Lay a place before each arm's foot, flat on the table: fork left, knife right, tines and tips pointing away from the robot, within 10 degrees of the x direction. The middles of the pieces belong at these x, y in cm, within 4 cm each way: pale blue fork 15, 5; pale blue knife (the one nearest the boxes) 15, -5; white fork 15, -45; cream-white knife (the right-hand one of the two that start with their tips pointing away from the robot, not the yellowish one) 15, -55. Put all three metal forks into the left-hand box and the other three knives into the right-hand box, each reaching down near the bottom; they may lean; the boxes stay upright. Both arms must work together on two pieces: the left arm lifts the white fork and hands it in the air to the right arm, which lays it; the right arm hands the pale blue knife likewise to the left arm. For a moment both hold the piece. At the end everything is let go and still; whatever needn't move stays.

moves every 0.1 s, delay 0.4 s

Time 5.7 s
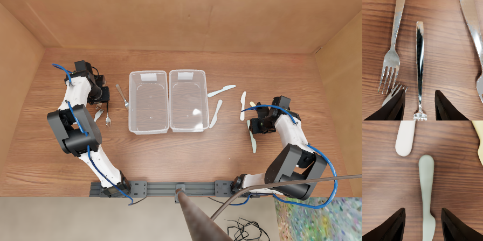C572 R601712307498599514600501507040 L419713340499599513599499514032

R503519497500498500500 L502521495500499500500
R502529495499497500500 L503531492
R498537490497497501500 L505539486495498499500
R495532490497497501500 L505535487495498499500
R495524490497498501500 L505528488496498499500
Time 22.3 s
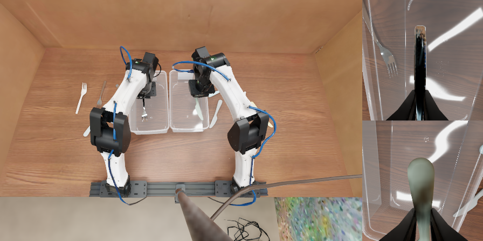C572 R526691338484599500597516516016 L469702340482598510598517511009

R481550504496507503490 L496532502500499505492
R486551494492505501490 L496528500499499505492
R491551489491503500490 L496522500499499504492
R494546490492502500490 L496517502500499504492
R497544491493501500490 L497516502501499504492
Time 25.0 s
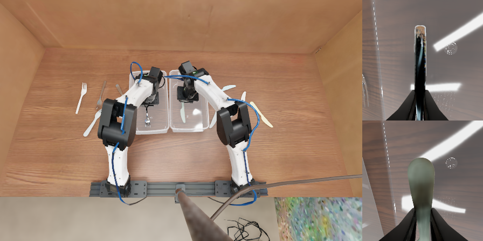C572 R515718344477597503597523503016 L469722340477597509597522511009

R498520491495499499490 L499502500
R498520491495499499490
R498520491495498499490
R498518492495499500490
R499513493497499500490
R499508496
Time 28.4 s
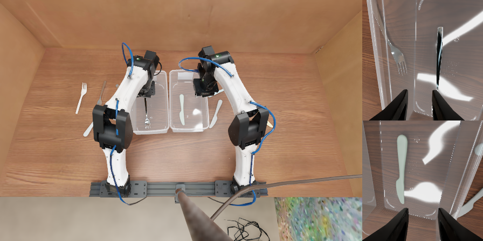C572 R537694340482598496597518517033 L463697341476597505597524511026

R538485496504493497500 L477475510506505494500
R538487496504492496500 L479476511507506494500
R540489494504491496500 L478477512507506494500
R546489493504491496500 L471478513507506494500
R538488496504493497500 L478477512507505495500
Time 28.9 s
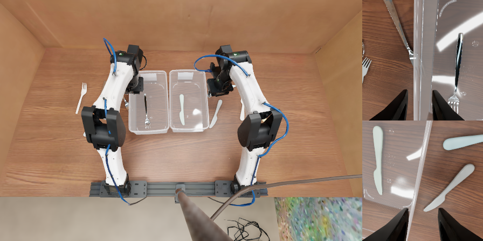C572 R552691340484599497596516523033 L452695343479598504598520509026

R538488496504492496505 L479480513507506495505
R540490495504491496505 L478483514506507495505
R545490493503490496500 L471486515506506494500
R537489494503493496500 L478489513505505496500
R536491494503492496500 L479496512503506495500
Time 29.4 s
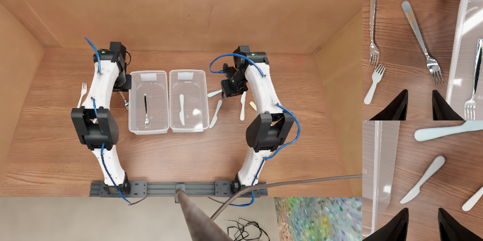C572 R565691339488599497595513529036 L443694344483598506598516506029

R539492493503491496500 L478499514503507495500
R545493492503490496500 L471499515503506494500
R536492493503493497500 L477497511503505495500
R535494493502492497500 L479498511503506495500
R538497493502491497500 L479500511503507495500
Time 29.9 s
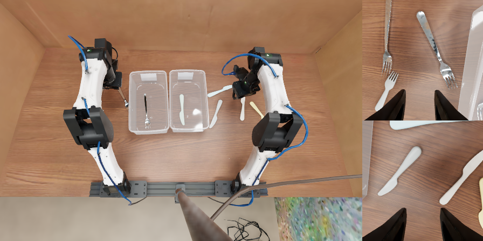C572 R579692338491600497593510536038 L433693347487599508599512503031

R543500493501490496500 L473504512503507495500
R535500494501492497500 L479502508502505495500
R534506496501492497500 L481504509503505495500
R536513497501491497500 L481506510504506495500
R540519495500490497500 L477511511503506495500
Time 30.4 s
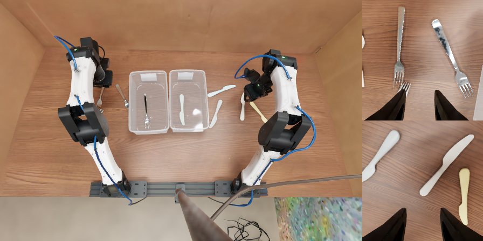C572 R594692336493600497591508541038 L422696350491599509600509501031

R531518493498493498500 L481506510504505496500
R525525493497492498500 L486509509504505496500
R522529494498492498500 L491508510505506496500
R520531494497493498500 L492512508504505495500
R520528492497494499500 L492515504501504495500
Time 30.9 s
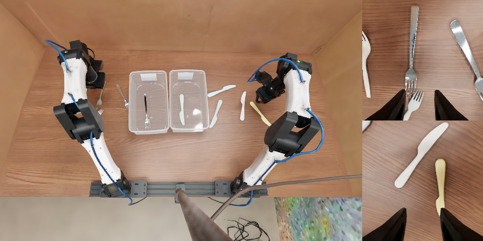C572 R607695335496600500588503547038 L414703351495600507600505498031

R517523493497495499500 L494514501500504495500
R512520493497496499500 L496511502501503496500
R509519494498496499500 L498506503503503496500
R507518494498497499500 L499506502502503496500
R507517493497498499500 L499506499501502496500
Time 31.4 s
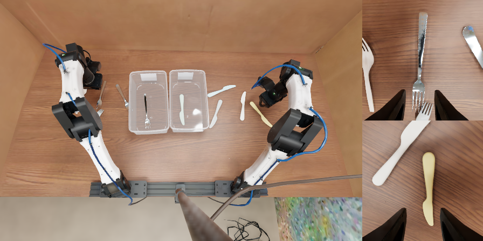C572 R613704335498600501585501553038 L410708353497600509600503495031

R507515493497498499500 L499506500501502497500
R507516494497498500500 L499507499501502496500
R507516494497498500500 L499507499501502496500
R507514494 L499505499501502496500
R506511494 L499504499500502497500
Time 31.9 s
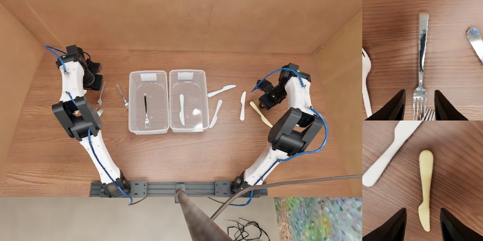C572 R614708335499600501584500555038 L410711354498599511600503494031

R505508494 L499503500501502497500
R505508494 L499503500501502497500
R505508495 L499502499501502497500
R505507495 L499502499500502497500
R506507495 L499501499501501497500
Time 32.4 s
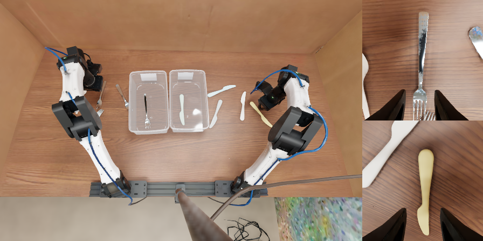C572 R615710335499600500583501556038 L410712354498599511600503494031

R506507495 L499501500501501497500
R506507495 L499501500501501497500
R506507495 L499500500501501497500
R506507495 L499500500501501497500
R504506495 L499500500501501497500
R503505496 L499500500501501497500
R503505497 L499500500501501497500
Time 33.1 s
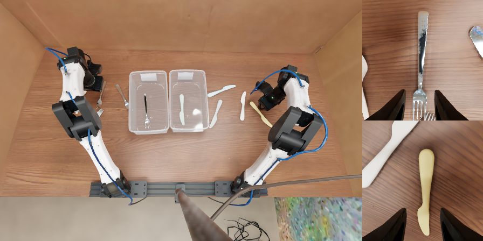C572 R615710335499600500583501556038 L410712354498599511600503493031

R503505497 L499500500501501497500
R503505497
R503504497
R503504497
R503504497
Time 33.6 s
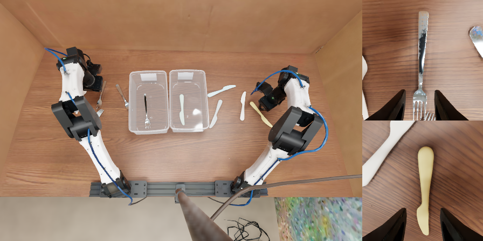C572 R615711335499600500583501556038 L409712354500599511600501493031

R503504497
R503504497
R503504497
R502503498 L499498501
R501502498 L499498501
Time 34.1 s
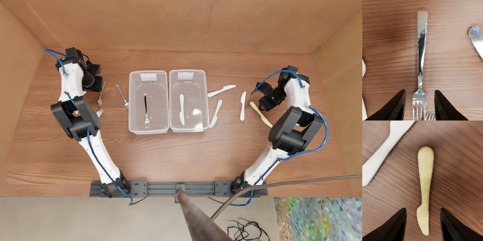C572 R615711335499600500583501556038 L410713354501599511600500493031

L499498501
L499498501
L499498501
L499498501
R499508499501501500500 L501507500
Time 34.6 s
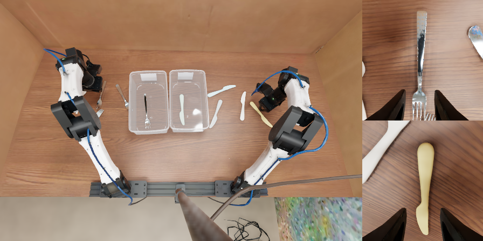C572 R616712334499600498583502556038 L410713354501599511600499492031

R498516498501502500500 L503516499500501501500
R497524496500503500500 L505528496
R497527497499504500500 L507536491497502499500
R497523498499504500500 L507530492497502499500
R497519497499503501500 L506524493
R498513499 L506521494
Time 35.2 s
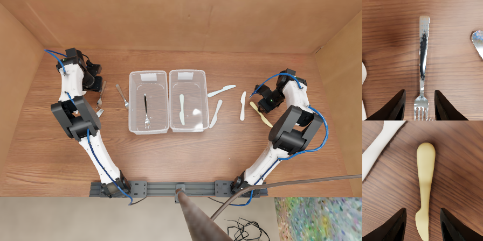C572 R616717334499600500583500556038 L409716355501599513600500493031

R498510500 L506521495
R498511500 L506521494
R498511499 L506521494
R498512499 L506520494
R498515499 L506522494
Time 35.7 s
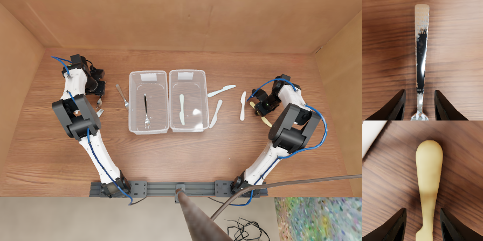C572 R616725333500600500583500555038 L409723355501599513600500491031

R498515499 L506522493
R498515498 L506522493
R498515498498502501462 L507522491496500499469
R498515498498502501462 L506522491496500499469
R498515496497502501486 L506522488495500499491
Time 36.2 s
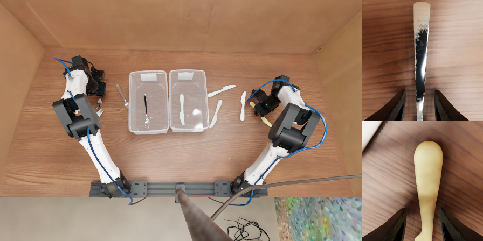C572 R616726333500600500583500555038 L409725355501599514600501491031

R498515496497502501486 L506522487494500499493
R498515496497502501486 L507522487494500499493
R498515496497502501490 L506522487494500499493
R498509496497502501490 L506515487494500499493
R498503496497502501490 L506509487495500499493
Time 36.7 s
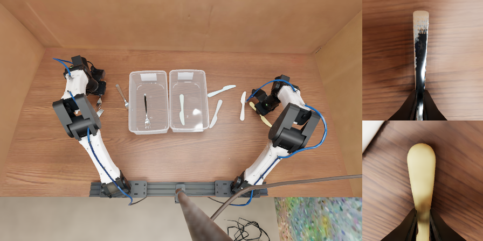C572 R616726334500600501584500555015 L409725356501599516600501491007

R498490496497502501490 L506496488495500500493
R498478497 L506482489495500500493
R500472501 L505476491496500500493
R503469510504502498490 L502471499
R504473511505502498490 L499474505503500503493
R503477510505502498490 L499478507504500503493
R503479510505502498490 L499481505504500503493
R503480510505502498490 L499482505504500503493
R503480509505502498490 L499482505504500503493
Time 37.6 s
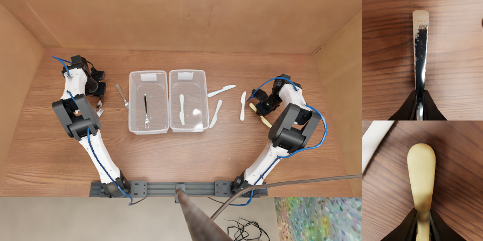C572 R615722331497600495583505555015 L411722352504600509600497491007

R503480509505502498490 L500482504503500503493
R503481509505502498490 L500482504503500503493
R503481509505502498490 L499482505504500503493
R502481509505502498490 L499482505504500503493
R503481509505502498490 L499482505504500503493
R503481509505502498490 L500482504503500503493
R503481509505502498490 L500482504503500503493
R503481509505502498490 L499482505504500503493
R502481509505502498490 L499482505504500503493
R502482508505502498490 L499482505503500503493
R501485506504501498490 L500482504503500503493
R501488504503501499490 L499482505504500503493
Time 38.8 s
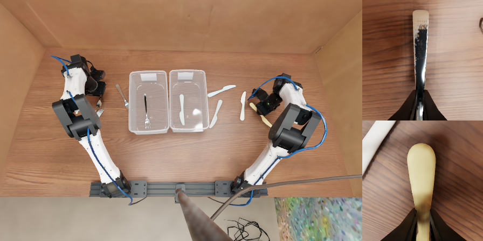C572 R615722331497600496584505555015 L411722352504600509600497491007

R501490504 L499483505504500503493
R501490504 L500483504503500503493
R500490504 L500483504503500503493
R501490504 L500483504503500503493
R501490504 L499483505503500503493
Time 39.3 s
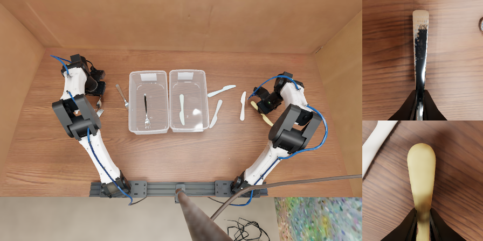C572 R615720332498600498584503554015 L411722352504600509600497491007

R501490504 L499483505504500503493
R500490504 L499483505504500503493
R500490504 L500484504503500503493
R500491504 L500484503503500503493
R500492503 L500484504503500503493
R500493503 L500484503503500503493
R500493503 L500484503503500503493
R500479503 L500475503503500503493
R499466503502502498490 L500465503503500502493
R493447506504504496490 L503447505504499502493
R486434509506507495490 L506434508506498502493
R470435511506509495490 L518431507507497501493
R456441514506509495490 L530431505507496500493
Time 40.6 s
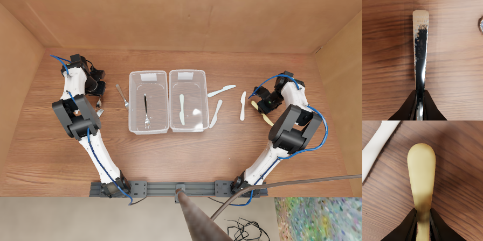C572 R615716332498600496585504553015 L411720351505600507600496491007

R451460511504509496490 L538440504507496499493
R454474509504510496490 L541450505508496499493
R458481506503510496490 L539459502507496499493
R470486504502509497490 L529468498505496499493
R469486505503508497490 L530475493503496498493
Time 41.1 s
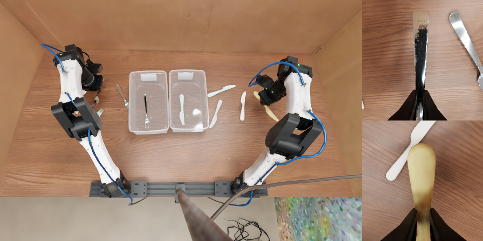C572 R604692334503600501589497546015 L417703350506600505600494492007

R465487506504508497490 L534480490501495498493
R457487506504508496490 L540481489501495497493
R465488505504507497490 L534481492502496498493
R467489504505508498490 L534481491502496498493
R465491504506508498490 L535482491503496498493
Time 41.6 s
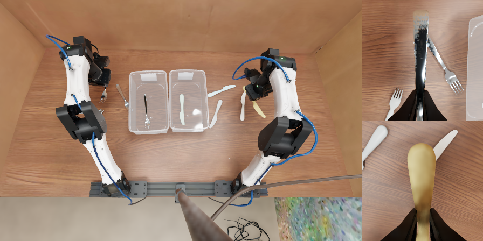C572 R589688336506600501592494538015 L428695351507599510600493494007

R458491505507508497490 L538483490503495498493
R465492503506506498490 L533484493503496498493
R466494505506508498490 L533485493503496498493
R465494507508509499490 L534488492503495498493
R457494509509508499490 L538488490503495498493
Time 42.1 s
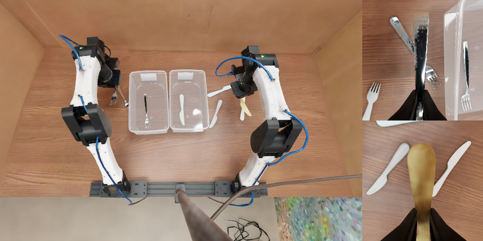C572 R573686337509600504594491532015 L442693349510599508599491496007

R465496507507507499490 L532487491503496498493
R466497507506507499490 L532489492503496497493
R464500508505508499490 L533493491503495497493
R456503508504508499490 L536495490502495497493
R465510506501507499490 L531493490502496498493
